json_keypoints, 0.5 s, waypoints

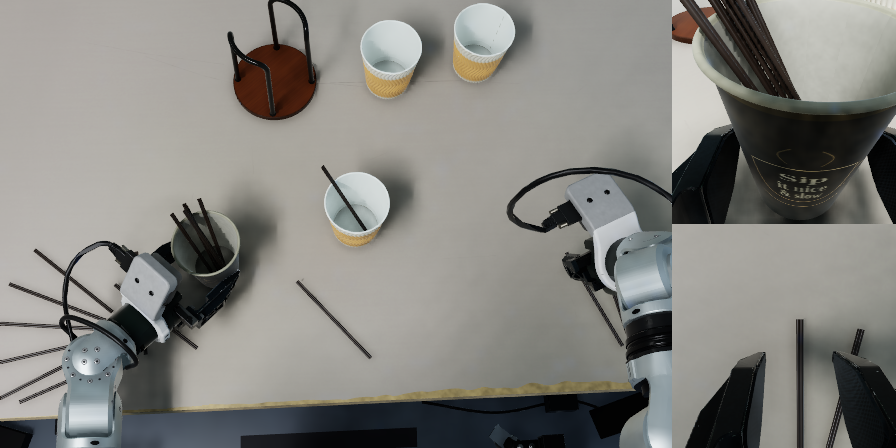R 334 -289 41, 31 15 -94, 44 -90 0, 32. L 328 124 41, 74 -63 -26, -65 -76 1, 61. Camera 65 -18 939, 32 0 -95, 1 -100 0
{"right": {"points": [296.2, -307.3, 153.5, 322.3, -265.5, 41.0, 345.1, -312.1, 41.0]}, "left": {"points": [239.7, 199.3, 72.2, 301.8, 93.2, 41.8, 354.2, 155.1, 40.9]}}

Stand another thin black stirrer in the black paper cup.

{"right": {"points": [300.1, -308.4, 143.7, 329.1, -271.2, 31.5, 346.9, -307.6, 31.4]}, "left": {"points": [239.6, 199.4, 72.3, 302.7, 94.5, 41.8, 353.2, 154.1, 41.0]}}
